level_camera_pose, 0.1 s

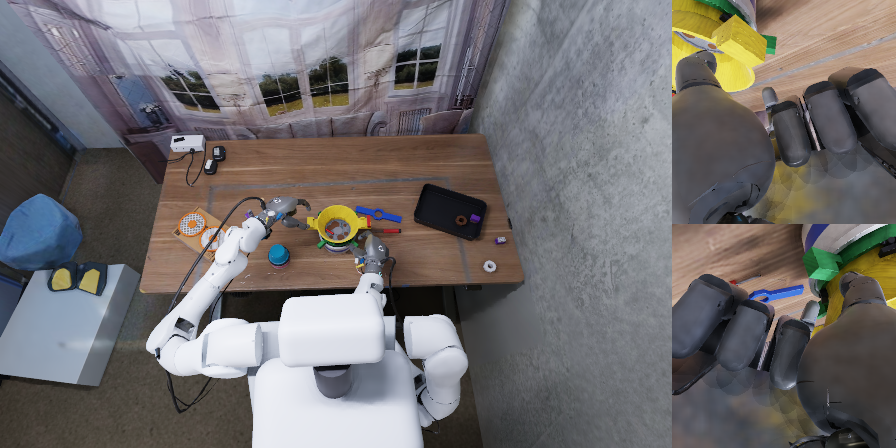R 65 1212 549, -41 82 40, -71 -1 -71, 30, tips -50 -147 230, -49 -186 232, -17 -148 130, 6 -146 128, 25 -145 122. L -115 1151 614, 36 93 1, -1 0 100, 55, tips -85 134 220, -86 200 220, -37 148 124, -17 150 123, 3 155 118. Camera 1335, -1 89 46, 100 1 0
R516803387459582540429499429030t500500500i500500500m500500500r500500500l500500500 L471788404536593501499500600055t500500500i500500500m500500500r500500500l500500500

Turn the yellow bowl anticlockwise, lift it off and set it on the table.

R515808389460582542429501430032 L473792404538592501498500600059t500501500i500499500
